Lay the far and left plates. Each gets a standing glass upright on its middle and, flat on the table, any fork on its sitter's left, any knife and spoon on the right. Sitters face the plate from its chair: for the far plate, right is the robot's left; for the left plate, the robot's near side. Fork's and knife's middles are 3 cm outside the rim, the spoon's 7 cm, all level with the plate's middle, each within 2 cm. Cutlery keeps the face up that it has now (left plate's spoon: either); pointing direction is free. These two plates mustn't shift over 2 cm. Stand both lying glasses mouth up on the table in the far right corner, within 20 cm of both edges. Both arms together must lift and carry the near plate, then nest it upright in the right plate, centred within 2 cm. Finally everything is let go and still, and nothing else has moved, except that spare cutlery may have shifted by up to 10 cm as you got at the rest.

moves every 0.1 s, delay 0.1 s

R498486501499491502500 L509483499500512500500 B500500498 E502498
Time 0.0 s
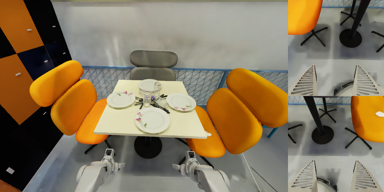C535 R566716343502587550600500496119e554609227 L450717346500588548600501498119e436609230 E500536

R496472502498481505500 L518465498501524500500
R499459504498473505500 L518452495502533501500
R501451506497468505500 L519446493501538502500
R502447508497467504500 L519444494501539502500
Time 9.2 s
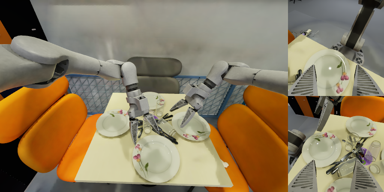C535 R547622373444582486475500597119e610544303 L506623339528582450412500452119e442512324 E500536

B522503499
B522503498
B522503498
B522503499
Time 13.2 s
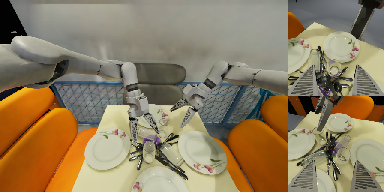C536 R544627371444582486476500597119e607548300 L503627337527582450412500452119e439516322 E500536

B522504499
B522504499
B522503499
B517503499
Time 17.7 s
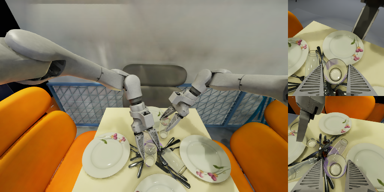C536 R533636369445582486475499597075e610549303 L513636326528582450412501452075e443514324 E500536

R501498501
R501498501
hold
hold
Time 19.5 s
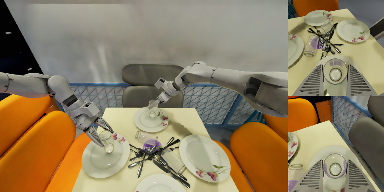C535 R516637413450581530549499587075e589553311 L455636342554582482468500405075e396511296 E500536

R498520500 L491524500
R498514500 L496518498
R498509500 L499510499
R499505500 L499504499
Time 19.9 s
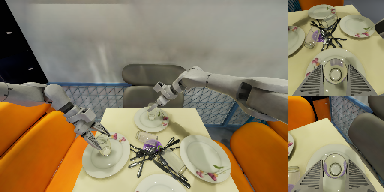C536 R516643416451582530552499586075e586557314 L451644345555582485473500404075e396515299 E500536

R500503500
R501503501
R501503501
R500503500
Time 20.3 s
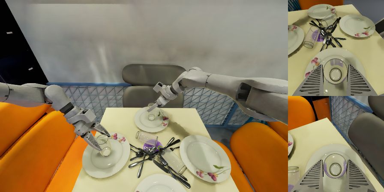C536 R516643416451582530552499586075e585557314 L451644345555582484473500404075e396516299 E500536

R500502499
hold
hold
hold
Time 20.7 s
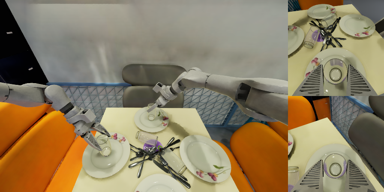C536 R516643416451582530551499586075e585557314 L451644345555582485473500404075e396516299 E500536

hold
R501500500500500500534 L500500500500500500534
R501500500500500500534 L500500500500500500534
R504493498500500500519 L498498500500500500520
R508487495 L497495501
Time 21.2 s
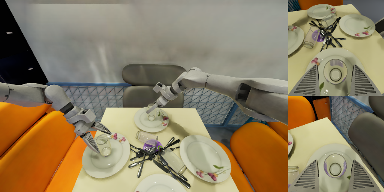C536 R516643415451582530551498586106e587557313 L451644345555582485472500404105e396516299 E500536

R518472489499501500500 L493491501
R525459483499502499500 L491488502
R527465465495505492500 L488483503
R524477447491508485500 L486479504
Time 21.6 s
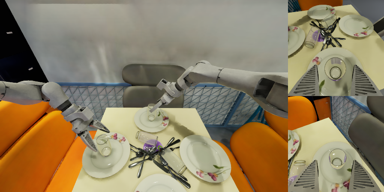C536 R523634408455584529553499585107e596552312 L449640346555582484472500404107e395514298 E500536

R519488436488508482500 L486478505
R517497433487508481500 L487479504
R514508431486508482500 L489483503
R512516430485508482500 L492487503e503492501
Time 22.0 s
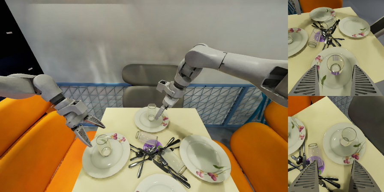C536 R530631383479596517563500578107e596545313 L443632347555582484472500404107e394512295 E500536

R516515436486510481500e482466513 L496493502e505493504
R517517431484511480500e477465513 L499495504
R518522429483512479500e472467513
R518523432484512479500e467472512
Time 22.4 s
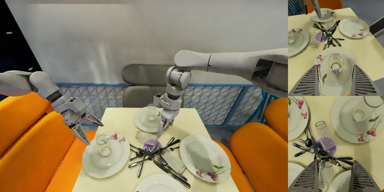C536 R534640357499600498570502571107e590538317 L442630348555582485472501404107e395510295 E500536

R513518449488509484500e470479510
R506512470493505490500
R499504489497502496500
R497500498
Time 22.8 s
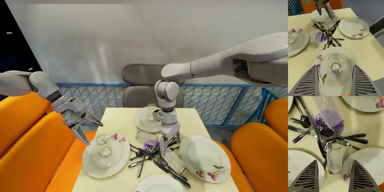C536 R539648338517597481578499563107e582532320 L442630348555582485472501404107e395510295 E500536

R498499500
R498499499
R498499498
R499499498
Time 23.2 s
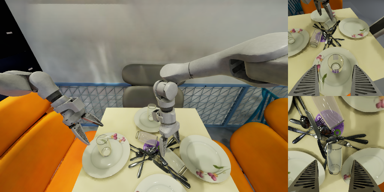C536 R539648339517597481578499562107e581532320 L442630348555582485472501404107e395510295 E500536

hold
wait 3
R504519494500499500495
R508538488500499500495
R506545486499500501490
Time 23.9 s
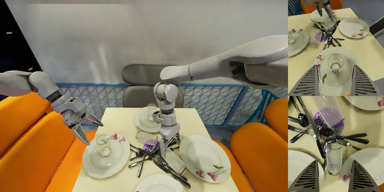C536 R541652337518597481577498563103e581534320 L442630348555582485472501404107e395510295 E500536

R504543488499500501490
R503531491500500501490e500513498
R501520494500501501493e499504500
R499508501
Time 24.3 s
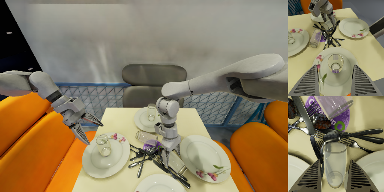C536 R543667332517597480577499563088e583543318 L442630348555582485472501404107e395510295 E500536

R499503502
R500502501
R500502501
R500502501
R500502500
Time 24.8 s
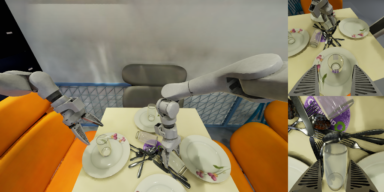C536 R543668333517597481578499563085e583542318 L442630348555582485472501404107e395510295 E500536

hold
hold
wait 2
R500500500500500500494
R500500500500500500494
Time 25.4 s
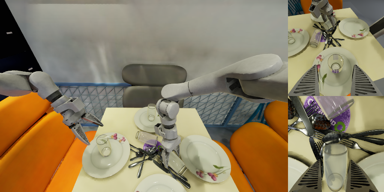C536 R543668333517597481578499563084e583543318 L442630348555582485472501404107e395510295 E500536

R500500500500500500488
R500500500500500500488
R500500500500500500488
R500500500500500500488
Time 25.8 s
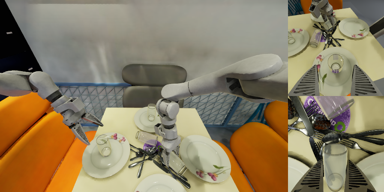C536 R543668333517597481578499563072e583543318 L442630348555582485472501404107e395510295 E500536

R500500500500500500494
R500500500500500500494
R500494500500500500494
R500488500500500500504
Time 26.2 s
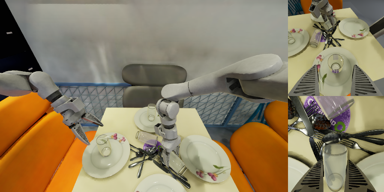C536 R543668333517597481577499563072e583542319 L442630348555582485472501404107e395510295 E500536

R500476502
R500466502
R501467503
R501471503
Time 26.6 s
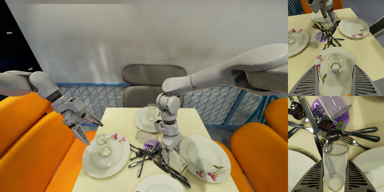C536 R542660332517597480578499563072e584537319 L442630348555582485472501404107e395510295 E500536

R502483502e499482501
R501493502e497489501
R498497503
R499498502
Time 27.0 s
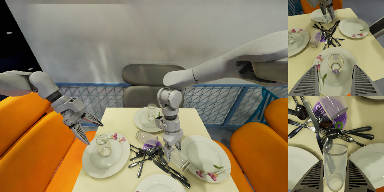C536 R543654332517597480578499563072e585530319 L442630348555582485472501404107e395510295 E500536

R500498502
R500499502
hold
hold
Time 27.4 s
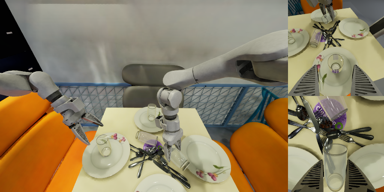C536 R543653333517597481578499563072e587530318 L442630348555582485472501404107e395510295 E500536

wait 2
R507492520507502506500
R515484539514505512500
R521480555520508517500
R524480562524510519500
R525482564525511519500
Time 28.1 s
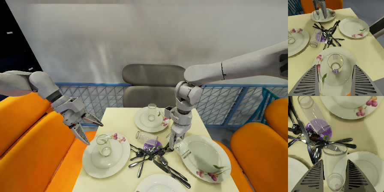C536 R550648350501600503581497559072e605528309 L442630348555582485472500404107e395510295 E500536

R526485564525511519500
R526490565526510518500e546532437
R527495563527510518500e533536441
R531504557526511517500
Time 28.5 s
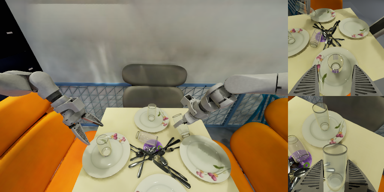C536 R560642379480588543588496548072e626536286 L442630348555582485472500404107e395510295 E500536

R531503559526511516500
R531503561527510514500
R532505560528509513500
R528509558527509511500
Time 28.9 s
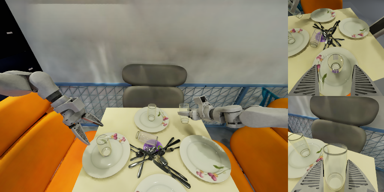C536 R574640406473558577594498535072e629549274 L442630348555582485472500404107e395510295 E500536

R526510559528508510500
R513524537519505507500e459568514
R506538517511503504500e457563506
R502542499503501502500
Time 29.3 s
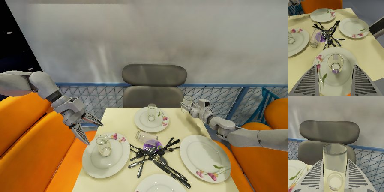C536 R584642428477525594597498525071e618569280 L442630348555582485472500404107e395510295 E500536

R497526497
R498508500
hold
R502498501
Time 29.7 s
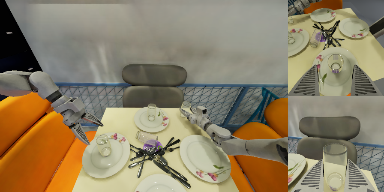C536 R583652427476524594597498525071e611579281 L442630348555582485472500404107e395510295 E500536

R502497502
R502497502
R501498501
hold
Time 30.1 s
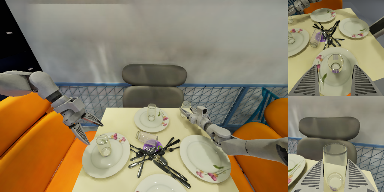C536 R584652428477524594597499525071e610579281 L442630348555582485472500404107e395510295 E500536

hold
hold
R500499500500500500521
R500499500500500500521
R503498492500500500513
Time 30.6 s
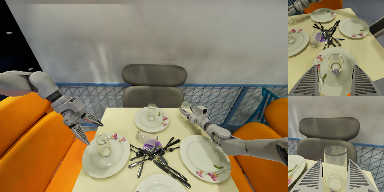C536 R583651428476524594597499524079e610579281 L442630348555582485472500404107e395510295 E500536

R506496483
R510493464
R513489449499499499500
R493491445494491497500
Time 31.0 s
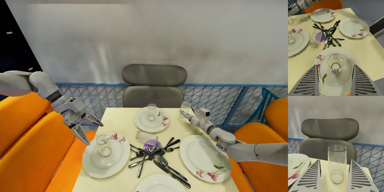C536 R584649417476524594597499525091e618574275 L442630348555582485472500404107e395510295 E500536

R471495446490483496500
R457497453489479494500e522470479
R451501456489477493500e514477486
R448506455488476491500
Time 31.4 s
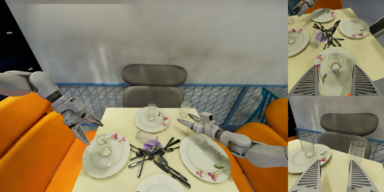C536 R569648396455537581587499549091e629561266 L442630348555582485472500404107e395510295 E500536

R447505456489476490500
R446503457490476490500
R446504457491476489500
R446504458492476488500
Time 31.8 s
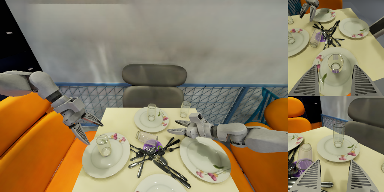C536 R546651378437556554565499576091e630554268 L442630348555582485472500404107e395510295 E500536

R445503458493476488500
R456503466495481490500e490499523
R467503475497486492500e491502519
R484507482498493496500
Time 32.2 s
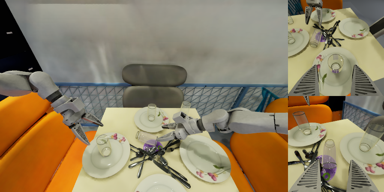C536 R528651366434568532542499591091e628552277 L442630348555582485472500404107e395510295 E500536

R495504492499497498500
R500502498
hold
hold
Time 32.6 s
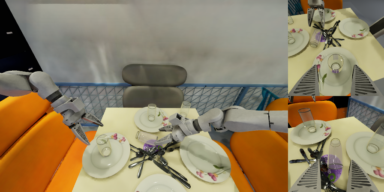C536 R524652361434571526537500593091e626553280 L442630348555582485472500404107e395510295 E500536

hold
R487514505
R473528510
R468534508
R469532506
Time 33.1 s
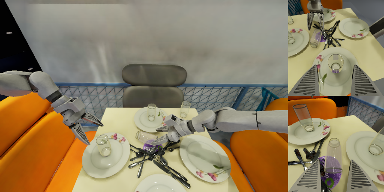C536 R518659365435571527536498593091e622556285 L442630348555582485472500404107e395510295 E500536

R478523504
R485515501
R493508501e495509500
R497503500e499506497
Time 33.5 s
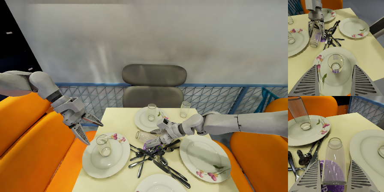C536 R510666367435571526536499593091e616562290 L442630348555582485472500404107e395510295 E500536

R501505496
R502504497
R502502499
R502502499
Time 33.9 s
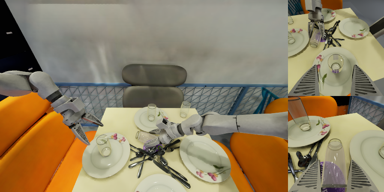C536 R509667367435571526536499593091e615563290 L442630348555582485472500404107e395510295 E500536

R501502499
R501501500
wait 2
R501500500500501500494
R500500500500501500494
R499500500500501500488
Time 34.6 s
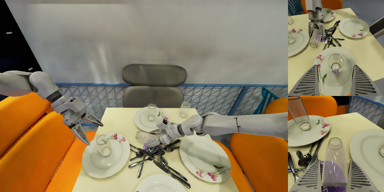C536 R510667367435571526537499593086e616564290 L442630348555582485472500404107e395510295 E500536

R499500500500500501488
R499500500500500501488
R499500500500500500488
R499500500500500500494
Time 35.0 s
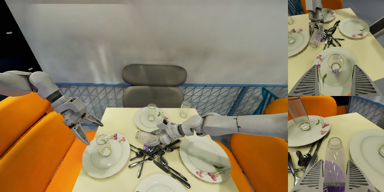C536 R510668367435571527537499593076e616564289 L442630348555582485472500404107e395510295 E500536

R500500500500500500494
R500494500500500500494
R500488500500500500504
R500475502
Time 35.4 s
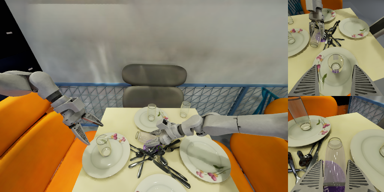C536 R510667366435571526536499593076e616563289 L442630348555582485472500404107e395510295 E500536

R501466503
R501466505
R501471505
R501482504
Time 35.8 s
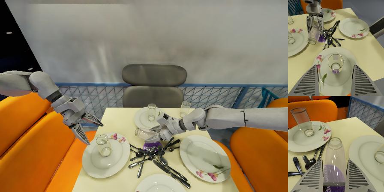C536 R509656366435571526536500593076e619558289 L442630348555582485472500404107e395510295 E500536

R501492503
R501498502
R500498502
R500498502
R500498502
hold
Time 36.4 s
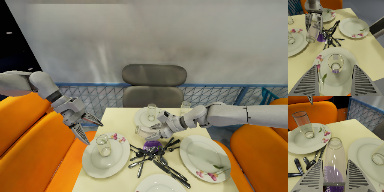C536 R510653366435571526537499593076e620556289 L442630348555582485472500404107e395509295 E500536

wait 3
R521495497498490493500 L508493501501501505495
R542491495496479485500 L515486503502502509495
R560486500498472479500 L526476507505504513490
R564483499500469476500 L532474508506505517490
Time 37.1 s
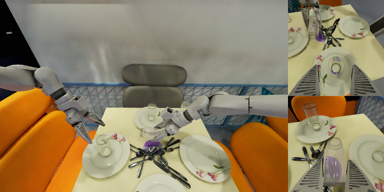C536 R521651363441580510517500599076e619550293 L446627348548587485471500404100e396503294 E500536

R564482502503468476500 L537477509507505520490
R561481504505467477500e490478516 L537484508507505522490
R559483508508467477500e493481511 L538496506507506522490e548467523
R556487509510467478500 L537507504507506523490e557478530
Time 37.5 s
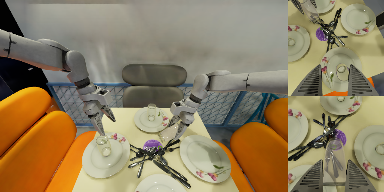C536 R546646362468595493475499597076e616540300 L459620351526596491466501406084e406487296 E500536

R554489514512466479500 L533522499506505521490
R551490519514466481500 L529530499506505520490
R548492526517467483500 L526535498505505517490
R545494531518467485500e516483484 L524538498504504515490
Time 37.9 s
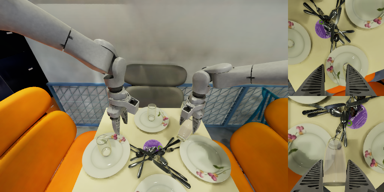C536 R572641369504600506428499569076e617532299 L475626354495600504459501409065e434483309 E500536

R541497538520467488500e518489479 L522539500504503514490
R537497547522467490500 L521540500504503513490
R535502549522468493500 L520541498504503511490e550542516
R534505550522468495500 L520541498504503510490e547545511
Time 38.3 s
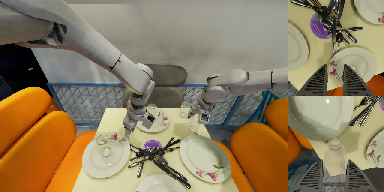C536 R588640388510591541404499526075e624530290 L484641356477597512456500410047e458494317 E500536

R536508550522469499500 L517537498503503509490
R537512549521470501500 L517532499503503508490
R531525533515479501500e501528492 L513524499502502506493
R523536517508488501500e495529503 L509518497501502504500
